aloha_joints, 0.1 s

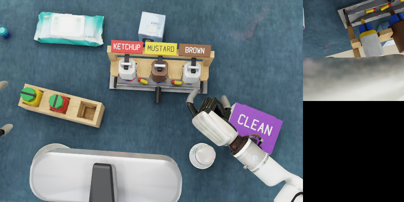R joints 31 -92 6 -77 -113 69 -82, 404 -123 170, 77 3 -63, 15 96 24, 68, tips -22 84 132, -32 145 146, -32 81 87, -42 81 67, -56 83 55. L joints -6 -67 -3 -91 89 85 7, 339 391 211, 47 -42 -78, 85 -1 52, 103, tips -1 69 141, 8 164 142, 18 80 84, 35 78 77, 50 82 63. Camera 205 21 1124, 18 1 -98, 5 -100 0
[-0.102, -1.168, -0.061, -1.584, 1.550, 1.487, 0.114, 1.00, -0.001, 0.069, 0.141, 0.008, 0.164, 0.142, 0.018, 0.080, 0.084, 0.035, 0.078, 0.077, 0.050, 0.082, 0.063, 0.537, -1.601, 0.110, -1.344, -1.976, 1.213, -1.437, 0.66, -0.022, 0.084, 0.132, -0.032, 0.145, 0.146, -0.032, 0.081, 0.087, -0.042, 0.081, 0.067, -0.056, 0.083, 0.055]

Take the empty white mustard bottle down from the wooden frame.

[-0.102, -1.168, -0.061, -1.584, 1.550, 1.487, 0.114, 1.00, -0.001, 0.069, 0.141, 0.008, 0.164, 0.142, 0.018, 0.080, 0.084, 0.035, 0.078, 0.077, 0.050, 0.082, 0.063, 0.583, -1.637, 0.120, -1.305, -1.980, 1.160, -1.492, 0.63, -0.022, 0.083, 0.133, -0.032, 0.146, 0.146, -0.032, 0.081, 0.087, -0.042, 0.081, 0.067, -0.056, 0.083, 0.055]
